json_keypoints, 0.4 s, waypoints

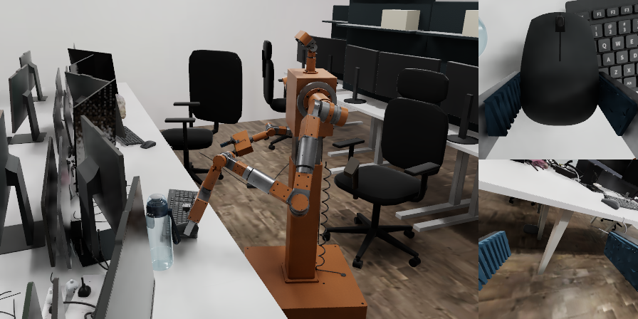R 390 -393 58, 93 0 -36, 12 -94 31, 88. L 529 513 70, 41 -5 -91, -12 -99 0, 60. Base. Camera 411 1973 867, -4 -94 -34, -100 5 0
{"right": {"points": [277.8, -393.5, 101.1, 383.1, -342.2, 41.2, 396.6, -443.8, 75.2]}, "left": {"points": [480.8, 518.9, 179.4, 524.8, 473.5, 69.8, 534.0, 553.4, 70.0]}, "base": [0.0, 0.0, 0.000]}

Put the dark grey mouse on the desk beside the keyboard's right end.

{"right": {"points": [277.7, -393.5, 101.1, 383.1, -342.2, 41.2, 396.5, -443.9, 75.1]}, "left": {"points": [498.9, 361.9, 182.7, 547.5, 330.5, 73.4, 549.7, 390.3, 73.6]}, "base": [-0.2, 0.1, 0.001]}
